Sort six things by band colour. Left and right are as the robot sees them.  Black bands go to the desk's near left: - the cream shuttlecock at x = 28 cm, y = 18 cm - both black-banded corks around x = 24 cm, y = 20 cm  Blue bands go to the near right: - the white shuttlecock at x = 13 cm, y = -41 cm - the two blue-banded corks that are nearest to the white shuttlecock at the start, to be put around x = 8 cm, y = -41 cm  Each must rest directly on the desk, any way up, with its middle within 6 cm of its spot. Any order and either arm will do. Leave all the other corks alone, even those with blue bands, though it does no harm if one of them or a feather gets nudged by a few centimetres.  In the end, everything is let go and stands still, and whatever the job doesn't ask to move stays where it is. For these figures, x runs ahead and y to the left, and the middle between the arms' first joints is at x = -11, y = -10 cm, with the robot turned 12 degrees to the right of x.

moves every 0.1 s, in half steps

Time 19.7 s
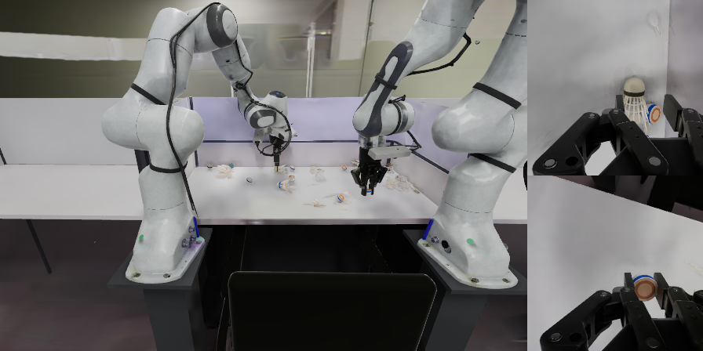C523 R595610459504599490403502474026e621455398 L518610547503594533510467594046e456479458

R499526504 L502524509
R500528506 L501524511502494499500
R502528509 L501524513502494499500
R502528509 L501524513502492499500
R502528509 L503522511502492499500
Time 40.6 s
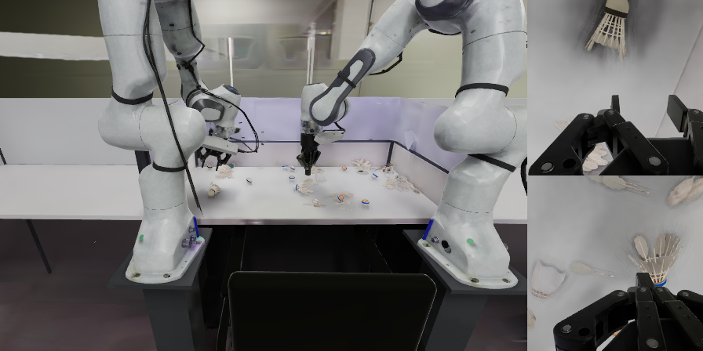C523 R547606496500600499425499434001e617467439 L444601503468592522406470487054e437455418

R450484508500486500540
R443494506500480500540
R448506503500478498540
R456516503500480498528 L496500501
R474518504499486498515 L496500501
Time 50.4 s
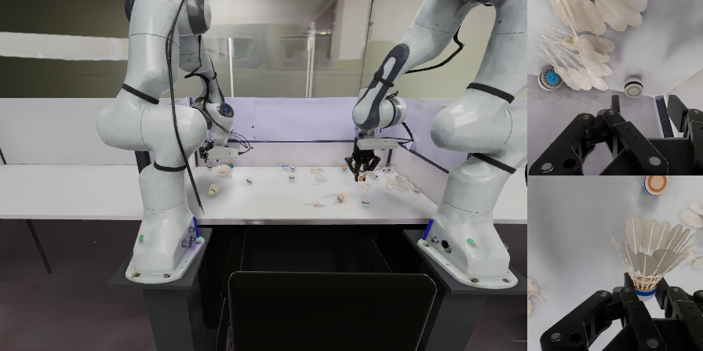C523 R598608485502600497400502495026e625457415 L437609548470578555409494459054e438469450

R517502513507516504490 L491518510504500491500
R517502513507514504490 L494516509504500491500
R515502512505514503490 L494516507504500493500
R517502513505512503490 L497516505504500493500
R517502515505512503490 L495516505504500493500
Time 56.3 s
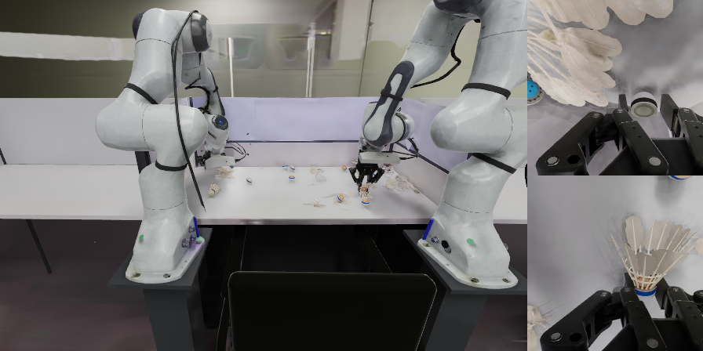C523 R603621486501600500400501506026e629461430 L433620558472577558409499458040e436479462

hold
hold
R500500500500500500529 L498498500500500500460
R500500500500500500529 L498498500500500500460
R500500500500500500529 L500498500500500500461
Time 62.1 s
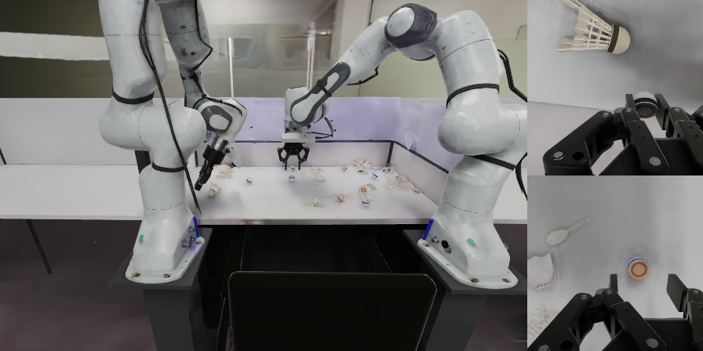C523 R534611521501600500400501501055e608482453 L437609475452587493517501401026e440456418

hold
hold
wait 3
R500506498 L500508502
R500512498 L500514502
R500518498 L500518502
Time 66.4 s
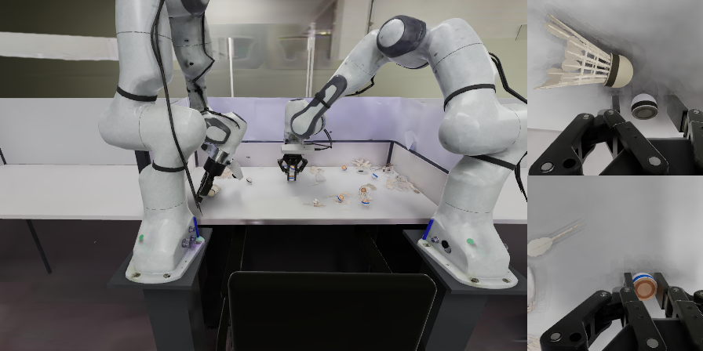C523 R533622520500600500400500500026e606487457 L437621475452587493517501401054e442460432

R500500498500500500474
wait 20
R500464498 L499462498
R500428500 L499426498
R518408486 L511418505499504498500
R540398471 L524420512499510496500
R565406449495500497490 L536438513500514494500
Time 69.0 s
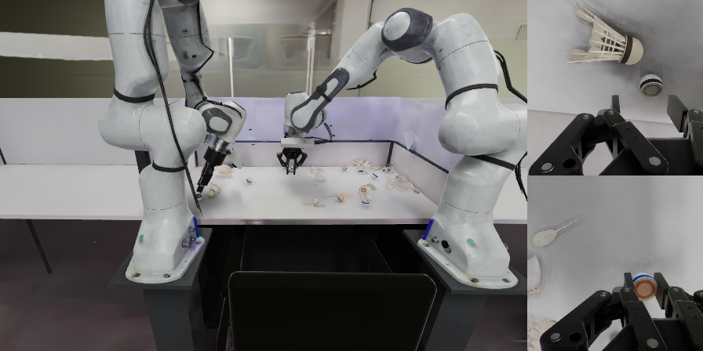C523 R533614521499600502400499500026e608483454 L438611479454588494515501401054e440457423

R583420433491500496490 L544456513495514495500
R592436424490498498490 L550472515493514494500
R593446421490498498490 L555480518493514494500
R593452421492498498490 L557484527493516494500
R590456422494498499490 L560486532493516494500
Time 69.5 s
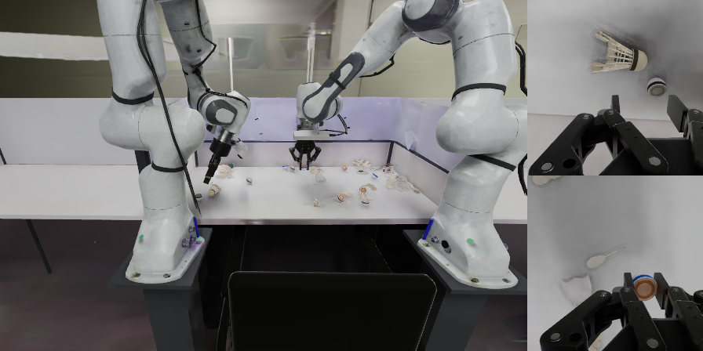C523 R545606511502600499400502502026e614472445 L445605483457590497507501400054e440455417

R588460423496496501490 L560488532493516494500
R587462425 L562492532493514494500
R587466427495496503490 L562496532493514494500
R588466430 L564502533491514496500
R586468431 L564508533491514496500
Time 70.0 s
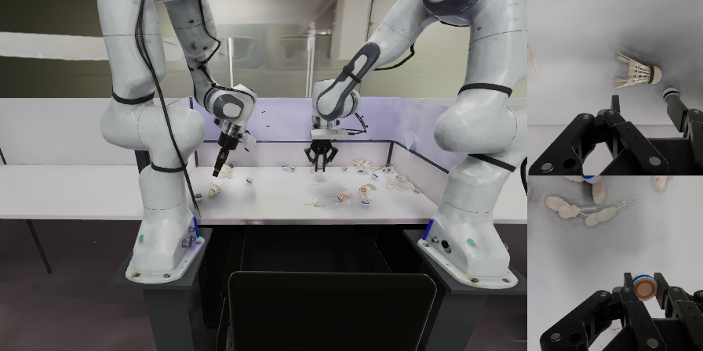C523 R561603498503600495400503501026e619463432 L454601491462592502497501400054e441456417

R585470433500498502490 L566514533491514496500
R585474433 L568518534489514495500
R585476433 L570520534489514493500
R583478433500498502490 L570524534489514493500
R585478435 L570524534491514494500
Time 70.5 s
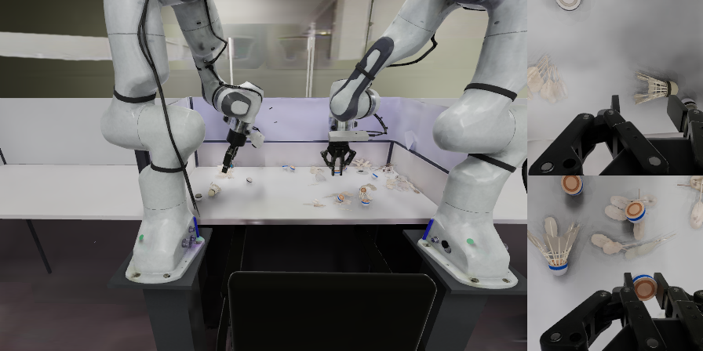C523 R574602487503600493400503501026e622458420 L462600497465593504489500401054e443457421

R584480437 L572528535491514494500
R583482441502496500490 L574530535492514492500
R585486443 L574534535492516492500
R585490443 L573536537492516490500
R582494445 L573540537494516490500
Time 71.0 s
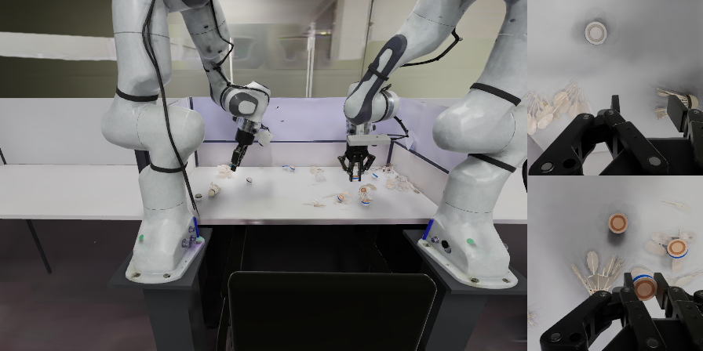C523 R590604474505599490400505501026e623455406 L472601505469595507478500402054e446459428

R580496444503498503490 L573544537494514490500
R555492463 L558540525493510494500
R548494467 L554540522493510494500
R538496473505496505490 L550540521495512495500
R536498472503496505490 L548540521495512495500
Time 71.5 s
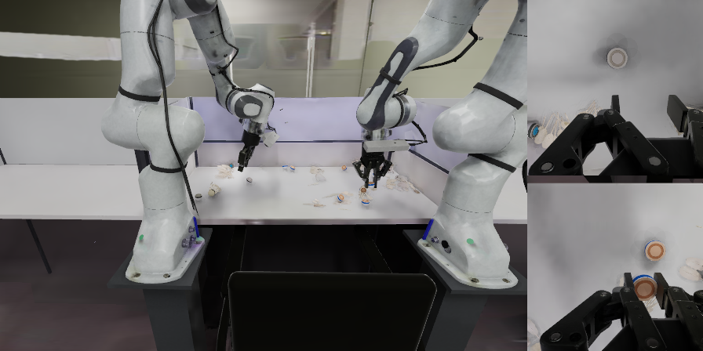C523 R601607465506599490400506501026e624455399 L479604510473596508473500404054e448461434

R528494480503496505490 L542536515495508497500
R520496485503498505490 L538536514497508497500
R515496489505498505490 L534536511497508497500
R515496491505498505490 L532534510497508497500
R514496493505496505490 L530534510496508499500
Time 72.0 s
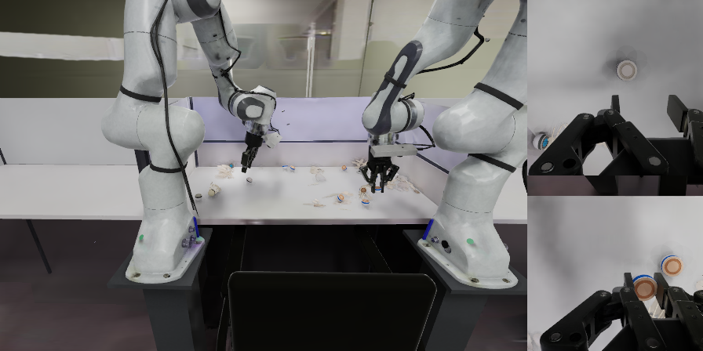C523 R606609461507599489400507501026e624455398 L482606512475596508470500405054e449463437

R512496495505496505490 L529532509496508499500
R511496497503496505490 L529532509498508500500
R511496497503498505490 L529534509498508500500
R511496499503498505490 L529534509498508500500
R508494502503498505490 L525532508498508500500
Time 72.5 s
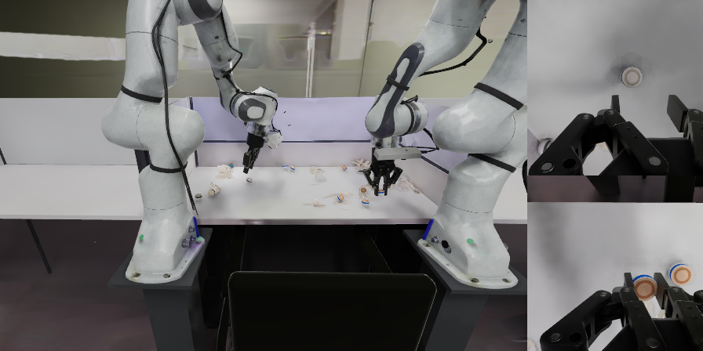C523 R608611459507599489400507501026e625455398 L484608513475597508468500405054e450464439

R505492505502496507490 L521530507498506500500
R502490507502496507490 L517528504
R500490508502496507490 L515526504
R498490508505498505490 L515524504
R498490508505498505490 L515524504
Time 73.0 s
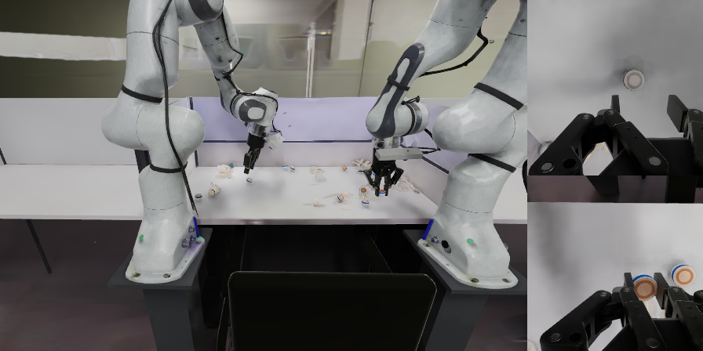C523 R608611459506599489400506501026e625455398 L485608513476597509468500405054e450464439

R499490506 L515522504
R501490504 L512518503
R501490502 L508510502
R500492500
R501496496 L498496501
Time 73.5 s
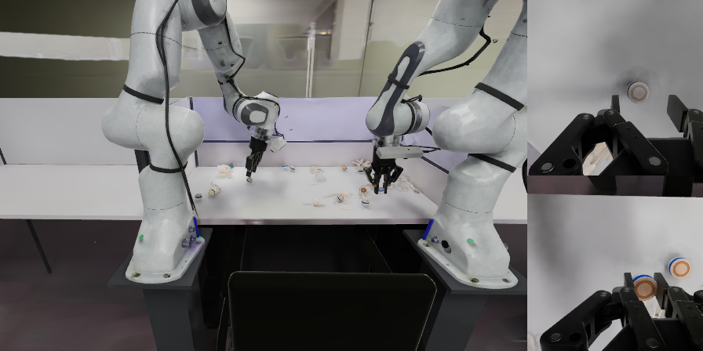C523 R608610461504600492400504500026e625455396 L487612514476597508465499406054e451466443

R502500492 L496492499
R505504489 L496494499
R505506489 L495494497
R502506490 L495494497
R502504492 L495494497
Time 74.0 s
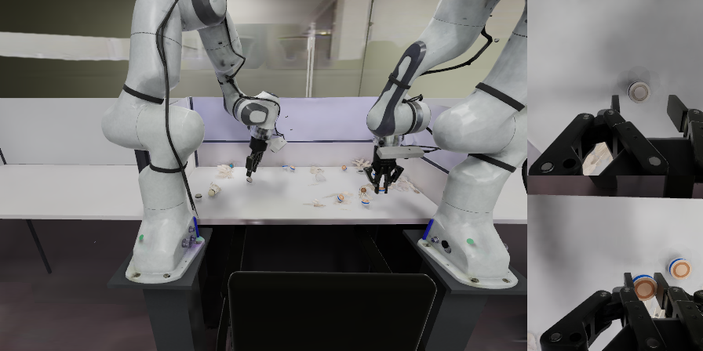C523 R608609460504600492400504500026e625455395 L487612514476597508465499406054e451466443

R501504494 L495494497
L495494497
L495496497
L495496497
R497500505 L495498495
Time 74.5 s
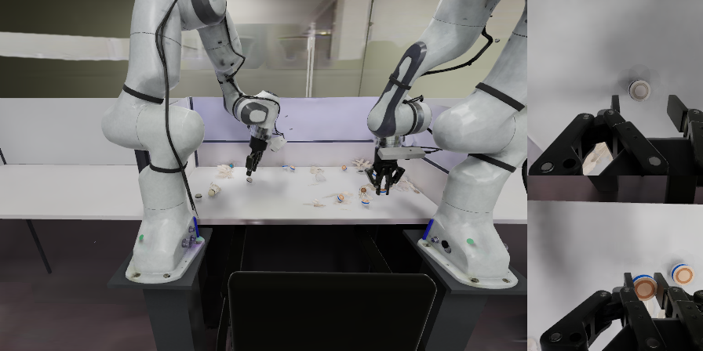C523 R609610459505599491400505500026e625455395 L487611514476597508466500406054e451466442

R496498507 L495500495
R494498509 L497500497
R494498509
R494498509
R494498509
R494498509
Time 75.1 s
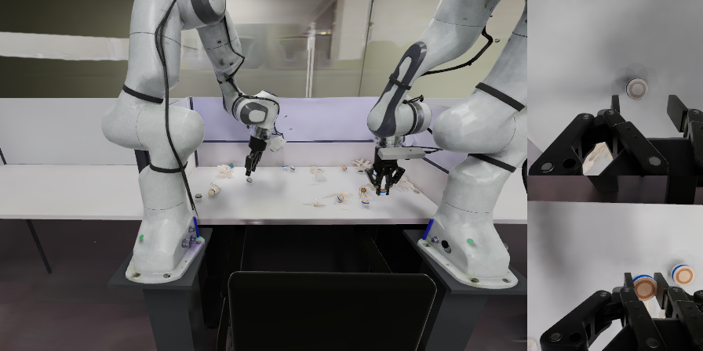C523 R609610459505599491400505500026e625455395 L486611514476597508466500406054e451466442

R494498509
R497500505
hold
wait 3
R500508500 L500506502
R498514500 L500512502
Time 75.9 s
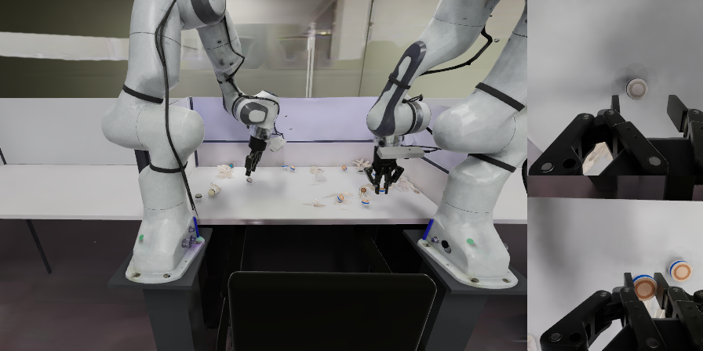C523 R608610460504600492400504500026e625455395 L486611514476597508466500406054e451466442

R498518501 L498518501
R499522504 L498524501
R499524506 L498530501
R500524506 L500534500
R500524508 L502538500
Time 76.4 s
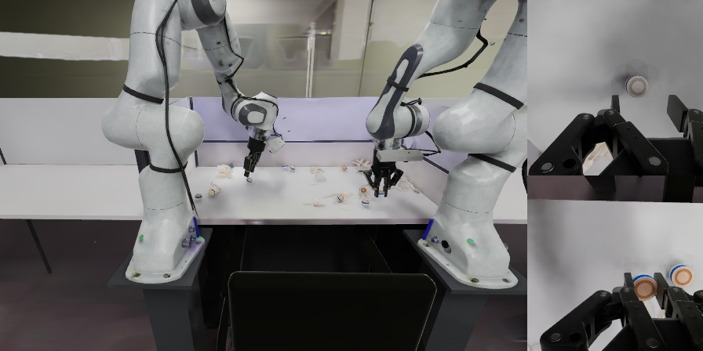C523 R608612459504599490400504500026e625455400 L484613514475596509466500406054e451466443

R502524509 L502538500
R502524509 L504538501
R502524509 L503538503
R500524508 L503538503
R500524506 L503538503
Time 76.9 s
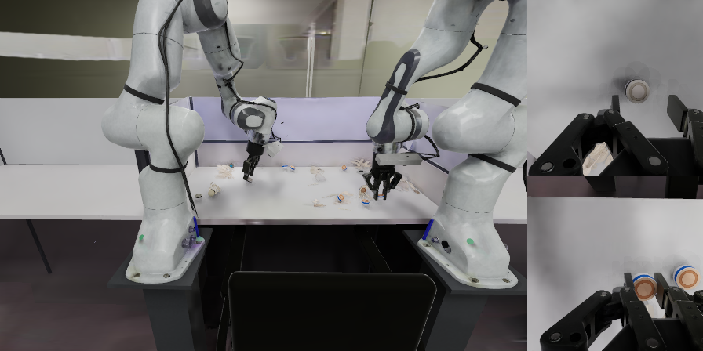C523 R608616460504599490400504501026e625455406 L483616514475596509466499406054e451468445

R499524506 L505536503
R499522506 L505534503
R499522506 L507532504
R499520506 L507530506
R499516504 L507528506
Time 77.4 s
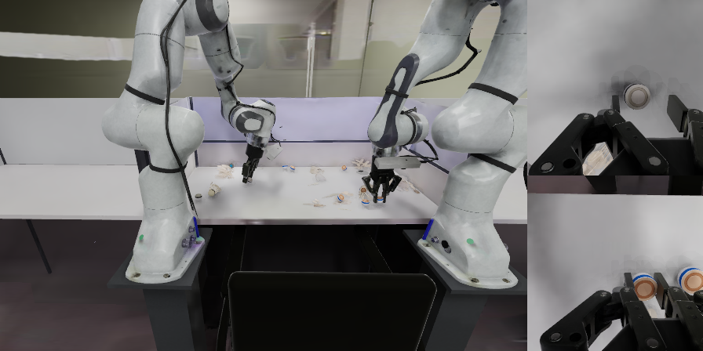C523 R608619460504599490400504501026e625456412 L483619514475596508466499406054e452469447

R497512503 L509524506
R497508503 L509520506
R497506503 L511518507
R499504504 L511518507
R499504504 L509516506
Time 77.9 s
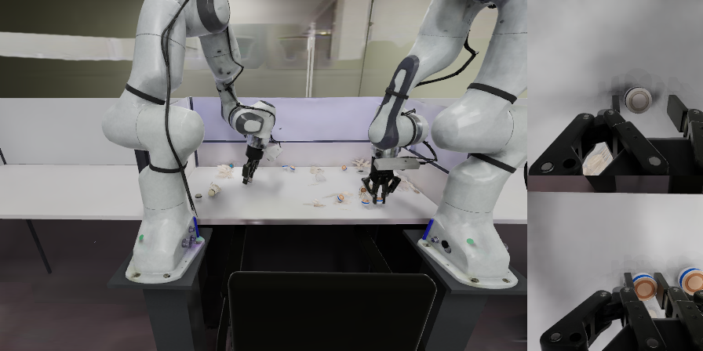C523 R608620460504599490400504500026e625456414 L483621514476597508466500406054e452470448

L507514506
L503508505
L501502504
hold
L498494500
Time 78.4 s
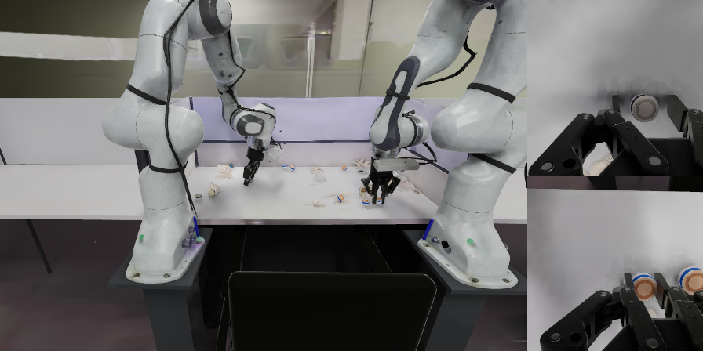C523 R607620461504600491400504500026e625457415 L484623515476597508466499406054e453471450

L499494498
L499496498
L499496498
L499496498
L499496498
L499496498
L499496498
L499496498
L499496498
L499496498
L499496498
L497496495
L497498495
L497498495
L497500495
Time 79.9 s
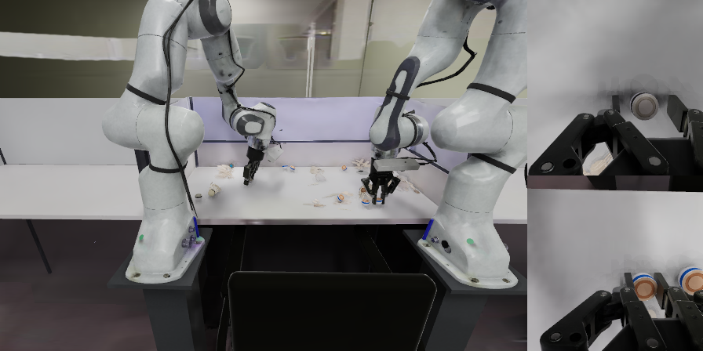C523 R607620461504600491400504500026e625457415 L484622515476597508466500406054e453471449

hold
hold
hold
hold
hold
R502498500500500500514 L501500502500500500460
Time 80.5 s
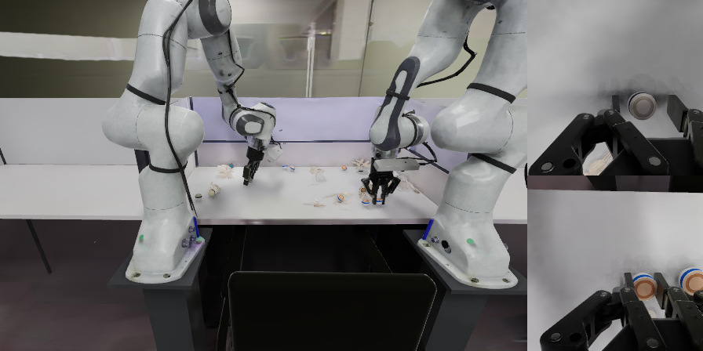C523 R608620460504599491400504500026e625457415 L484622514476597508466500406053e453471449

R502496500500500500514 L501498502500500500460
R500496500500500500514 L501498502500500500460
R500496500500500500508 L501498502500500500463
L500500500500500500473
L500500500500500500473
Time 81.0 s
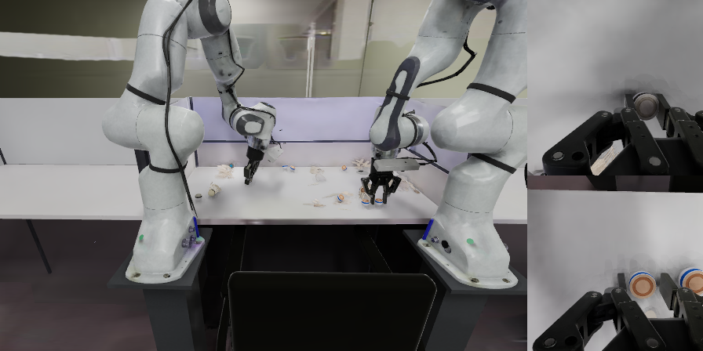C523 R608620460504600491400504500040e625456413 L484622514476597508466500406027e453470448

L500500500500500500473
R501452504 L500464500
R502408509 L500428500
R501382513 L491420487500496500490
R497368520502494499500 L483424471498492500490
R497370520504496499500 L472440456495488497490
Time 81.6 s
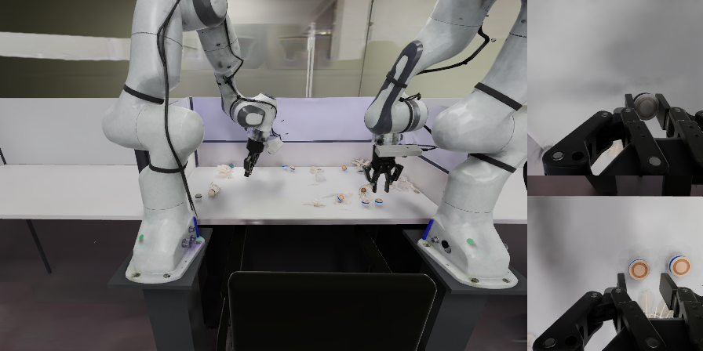C523 R608609461505599489400505501040e624455396 L483613516475596511467502406027e451467443

R499408512 L476466457493490496490
R498446508 L468472448493486496490
R495478505497496503500 L462474441493482496490
R494498500495496505500 L454474430493480496490
R494504499493496504500 L448470423495476497490
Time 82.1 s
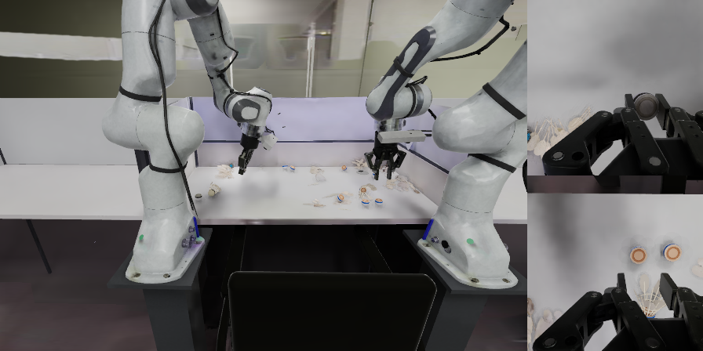C523 R609597463506600493400506501040e625457378 L478607508474596508475501403027e448462434

R494504499495498505500 L444472420497476497490
R492504500495498503500 L443474417497474497490
R491504502 L443480417499472496490
R491502504 L443484417499472496490
R492500506 L442490419499470496490
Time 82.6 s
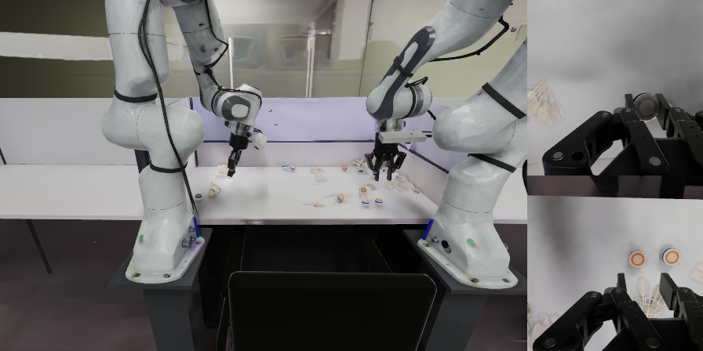C523 R608598462505599491400505499040e626456380 L466604493473596503489499401027e443457421

R494498507 L444494422499472496490
R497498503 L445500424501472496490
L445506426501472496490
L448512429501470494490
L450518431501470494490
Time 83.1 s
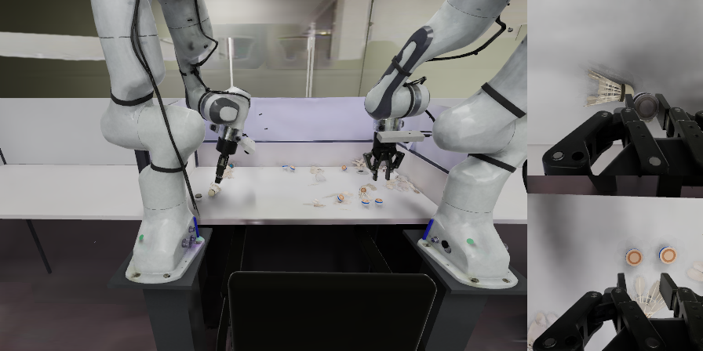C523 R607598463504599490400504499040e625456381 L455606479472596498503498400027e440455412

L452528436504470493490
Re490502491 L459532444503472495490
Re488504491 L471526461503478495490
R504498501 L482530481503486495490
R506498501 L492532498505492497490
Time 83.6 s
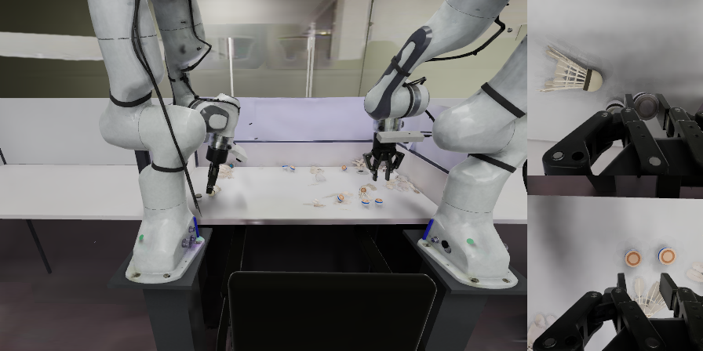C523 R607598463504599490400504500040e625456381 L449611469473596494515498401027e439454409

R505498503 L496536507505496497490
R503496503 L500540508
R503496503 L504542507
R502496500 L507540506
L508534508
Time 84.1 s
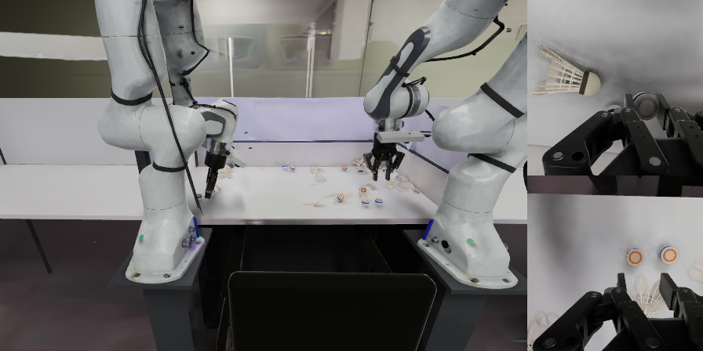C523 R608598463504599490400504500040e624456381 L448616468473596496516500401027e439455415

L509532513
L508530517
L508530517
L508524517
L509520515
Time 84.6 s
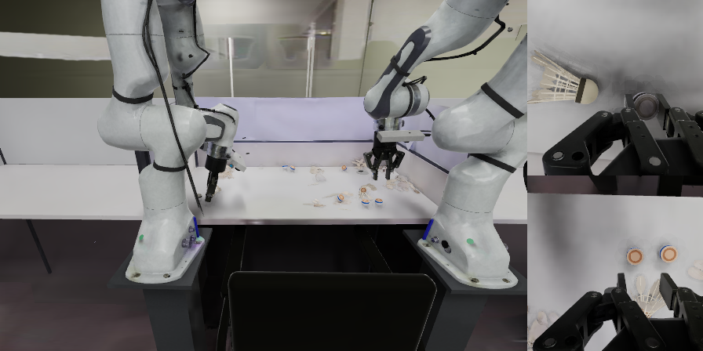C523 R608597463504599491400504500040e624456380 L448619468473596496516500401027e440456420

L507516514
R500504498 L506512516
R500504498 L506512516
R500504498 L506510516
R500504498 L505510512
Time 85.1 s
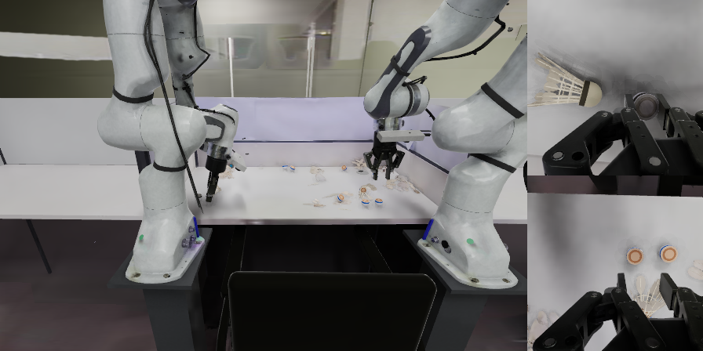C523 R608597463504599491400504499040e624457380 L448619469474596496516501401027e440456422

R500504498 L504510507
R500502498 L504506501
L504504499
hold
L500496500
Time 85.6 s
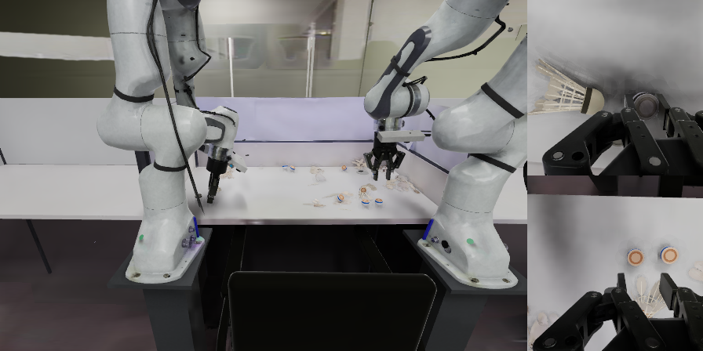C523 R608597463505599490400505500040e624457380 L449621470475597495517499402027e440457425

L498494500
L498494500
L498494500
L498494500
L498494500
L498494500
L498494500
L498494500
L498496500
L497496497
L497498495
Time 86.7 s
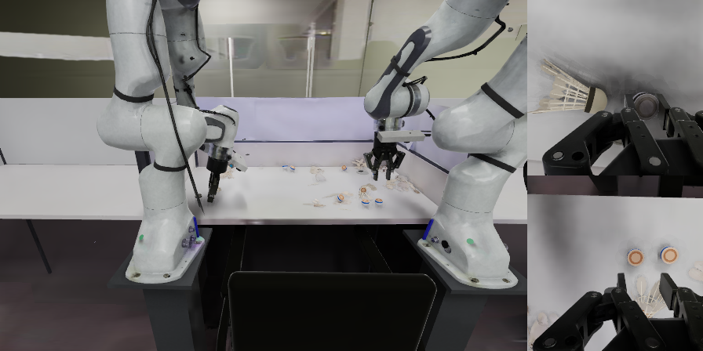C523 R608597463505599490400505500040e624457380 L449620471475597496517500401027e440457425

L498500493
L497500495
L497500495498500500514
L499500498498500500513
L498498500498500500513
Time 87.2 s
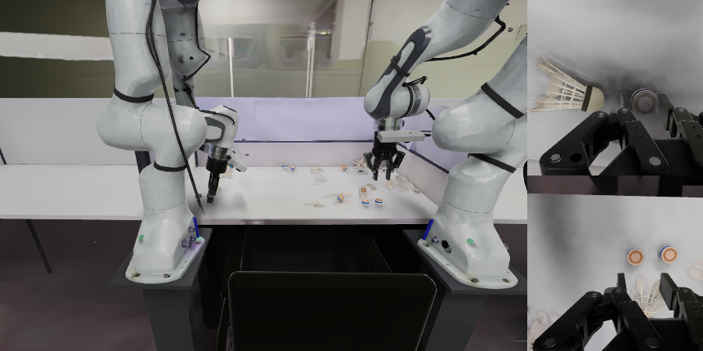C523 R608597463505599491400505499040e624457380 L449620470475597496517500401032e440457424

L500498500498500500507
L499454506
L499410510
L500368516
L503340521506504501500
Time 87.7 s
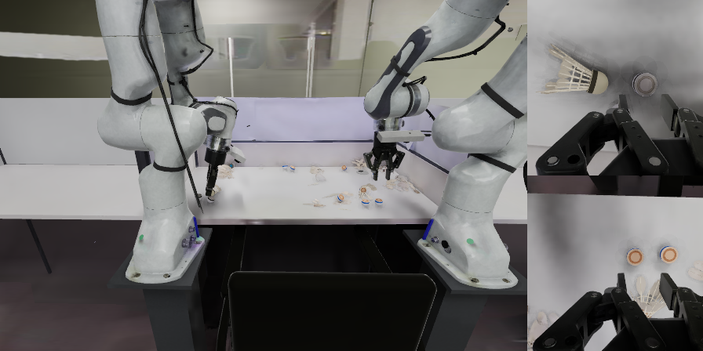C523 R608597463505599491400504499040e624457380 L448611471475596491519496402040e439455413

L507376514508504502500
L509422506508504500500
L508470500
L510500494
L512510495
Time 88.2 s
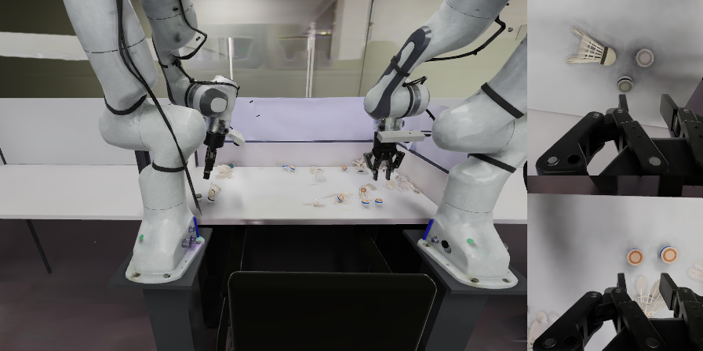C523 R608597463505599491400505499040e624457380 L447597473474596497517502401040e436455391

L515508500
L514506503
L509506504
L506504508
L504502509
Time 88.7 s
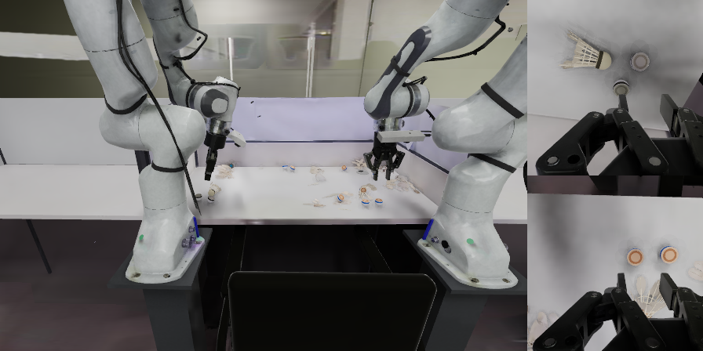C523 R608597463505599491400505499040e624457380 L448598472474597496517500401040e435455392

L504502509
L502500507
hold
hold
hold
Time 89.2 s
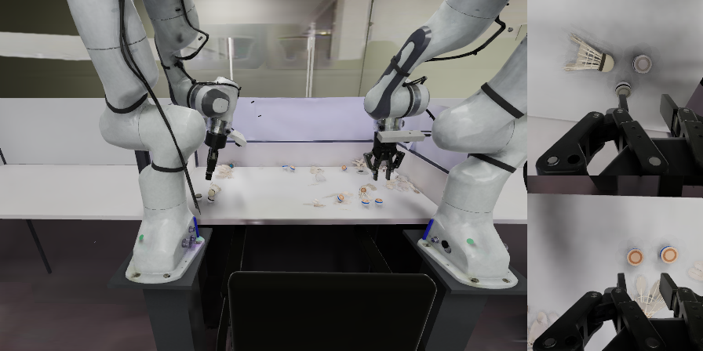C523 R608597463505599491400505499040e624457380 L449598473475597495517499401040e436455395

hold
hold
hold
hold
hold
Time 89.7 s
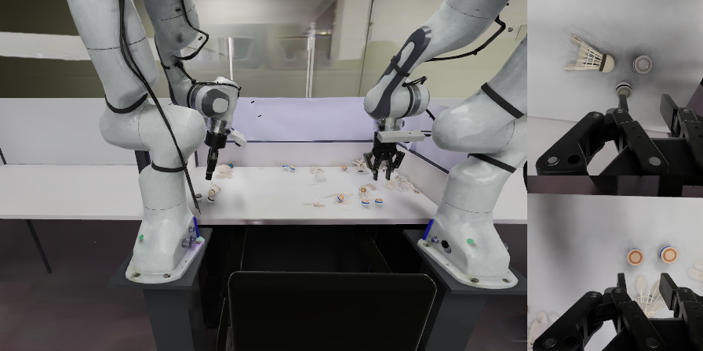C523 R608597463505599491400505499040e624457380 L449598473475597495517499401040e436455395

hold
hold
hold
hold
hold
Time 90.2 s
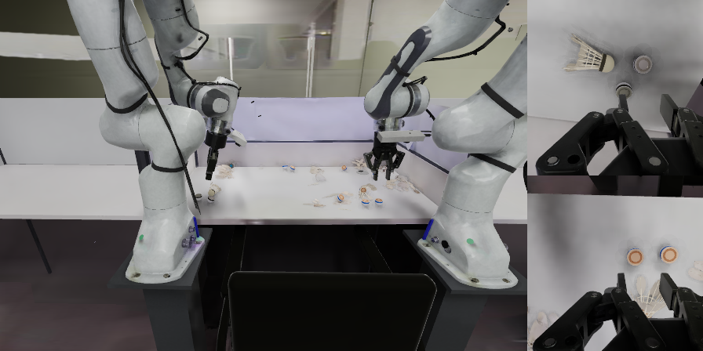C523 R608597463504599491400504499040e624457380 L449598473475597495517499401039e436455395

done
